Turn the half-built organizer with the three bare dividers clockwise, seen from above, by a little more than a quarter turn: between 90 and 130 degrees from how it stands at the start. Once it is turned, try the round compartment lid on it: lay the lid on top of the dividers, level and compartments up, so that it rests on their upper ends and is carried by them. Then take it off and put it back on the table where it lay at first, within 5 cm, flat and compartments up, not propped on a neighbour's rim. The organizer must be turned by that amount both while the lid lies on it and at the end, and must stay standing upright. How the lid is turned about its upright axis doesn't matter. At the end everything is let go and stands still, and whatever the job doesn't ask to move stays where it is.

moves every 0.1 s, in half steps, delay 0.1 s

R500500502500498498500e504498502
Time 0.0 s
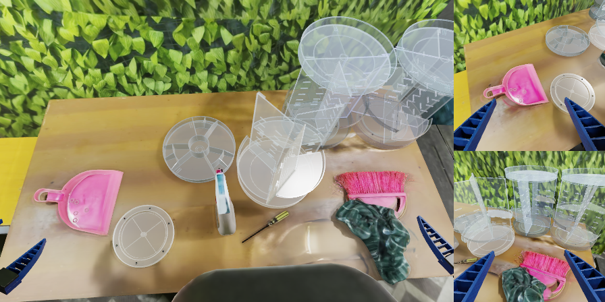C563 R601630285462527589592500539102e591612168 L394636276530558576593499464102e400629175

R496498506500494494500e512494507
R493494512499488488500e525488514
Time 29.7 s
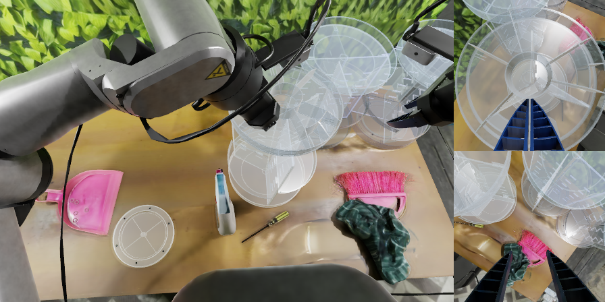C563 R577604322487595528576491565049e600543240 L516606326544586528554500416002e431563278

L502494498
L502494498
L502496500
hold
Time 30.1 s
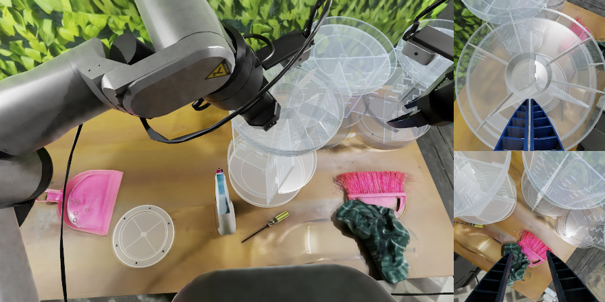C563 R577604322487595528576491565049e600543240 L516606326544585528554500416002e431563278

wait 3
L455490545502484498499e478508499
L335478635505448492499e432530496
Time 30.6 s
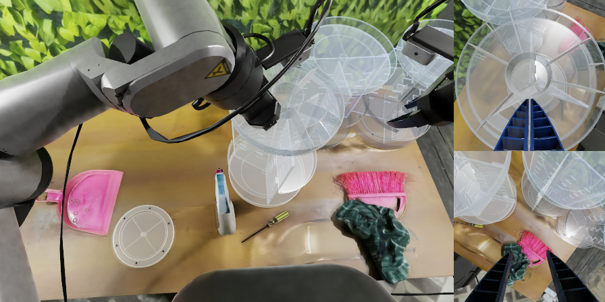C563 R577604322487595528576491565049e600543240 L514605329544585530556500417002e428564277

L217486688503418490499e395548487
L302502611498446494499e431532487
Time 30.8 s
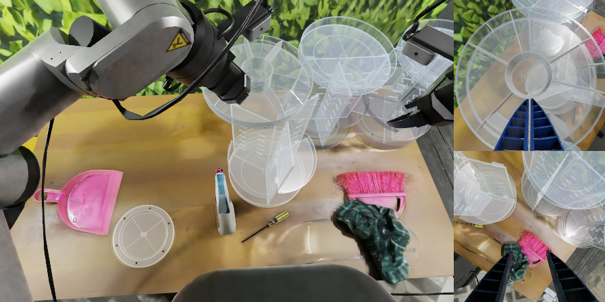C563 R577604322487595528576491565049e600543240 L485602350536583543578500437002e421567276

L376512550498468498499e461520489
L444504522500486500499e482510495
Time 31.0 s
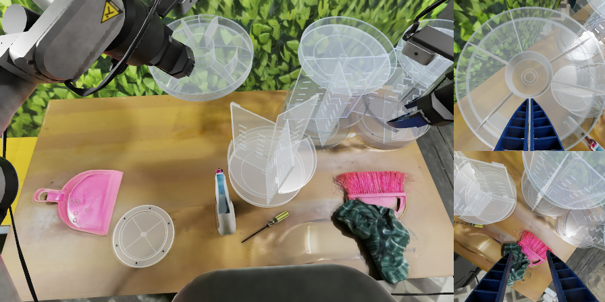C563 R577604322487595528576491565049e600543240 L474603354532583546583499444002e415570275

L463504514498490500499
hold
